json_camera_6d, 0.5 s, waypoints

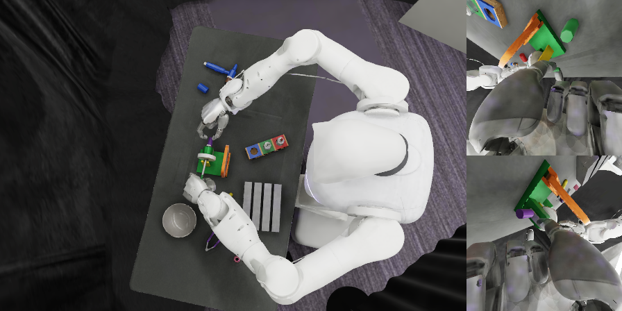R -96 -72 1359, -11 83 55, 99 16 -4, 20, tips -49 -74 197, -47 -102 194, -28 -72 101, -7 -73 95, 13 -82 86. L -123 88 1293, 6 -13 99, -99 -15 4, 5, tips -42 83 189, -43 95 189, -26 75 101, -7 77 96, 12 80 85. Camera 1402, 0 -21 -98
{"right": {"position": [-0.096, -0.072, 1.359], "rotation": [0.124, -0.538, 0.834, 0.986, 0.164, -0.041], "gripper": 0.020, "thumb": [-0.049, -0.074, 0.197], "index": [-0.047, -0.102, 0.194], "middle": [-0.028, -0.072, 0.101], "ring": [-0.007, -0.073, 0.095], "little": [0.013, -0.082, 0.086]}, "left": {"position": [-0.123, 0.088, 1.293], "rotation": [-0.141, 0.980, 0.140, -0.988, -0.148, 0.036], "gripper": 0.005, "thumb": [-0.042, 0.083, 0.189], "index": [-0.043, 0.095, 0.189], "middle": [-0.026, 0.075, 0.101], "ring": [-0.007, 0.077, 0.096], "little": [0.012, 0.080, 0.085]}}

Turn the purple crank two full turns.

{"right": {"position": [-0.094, -0.070, 1.372], "rotation": [0.124, -0.539, 0.833, 0.986, 0.163, -0.041], "gripper": 0.032, "thumb": [-0.051, -0.070, 0.198], "index": [-0.049, -0.107, 0.196], "middle": [-0.028, -0.072, 0.101], "ring": [-0.007, -0.073, 0.095], "little": [0.013, -0.082, 0.086]}, "left": {"position": [-0.122, 0.086, 1.302], "rotation": [-0.103, 0.985, 0.138, -0.994, -0.108, 0.028], "gripper": 0.000, "thumb": [-0.042, 0.082, 0.189], "index": [-0.043, 0.095, 0.189], "middle": [-0.026, 0.075, 0.101], "ring": [-0.007, 0.077, 0.096], "little": [0.012, 0.080, 0.085]}}
